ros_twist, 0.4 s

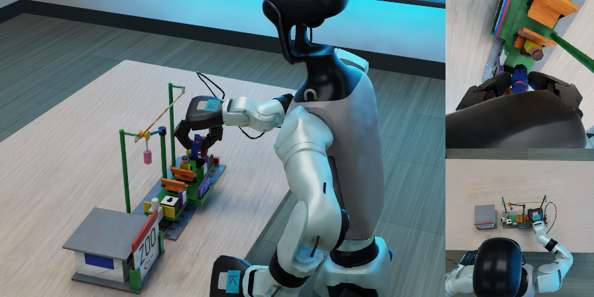R 325 -118 110, 26 -10 -96, 85 50 17, 21, tips -11 68 125, -10 96 123, -47 42 56. L 60 184 59, -6 -82 -57, 100 -7 0, 0, tips 8 77 122, 7 83 124, 46 40 54. Camera -291 1056 861, 37 -79 -50, -91 -42 0

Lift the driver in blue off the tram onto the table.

right_twist: {linear: {x: -0.106, y: 0.052, z: -0.003}, angular: {x: -0.23, y: 0.21, z: 0.88}}
right_gripper: {position: 0.000}
right_thumb: {thumb_x: 0.000, thumb_y: 0.000, thumb_z: 0.000}
right_index: {index_x: 0.000, index_y: 0.000, index_z: 0.000}
right_middle: {middle_x: 0.000, middle_y: 0.000, middle_z: 0.000}
left_twist: {linear: {x: 0.000, y: 0.000, z: 0.000}, angular: {x: 0.00, y: 0.00, z: 0.00}}
left_gripper: {position: 0.000}
left_thumb: {thumb_x: 0.000, thumb_y: 0.000, thumb_z: 0.000}
left_index: {index_x: 0.000, index_y: 0.000, index_z: 0.000}
left_middle: {middle_x: 0.000, middle_y: 0.000, middle_z: 0.000}
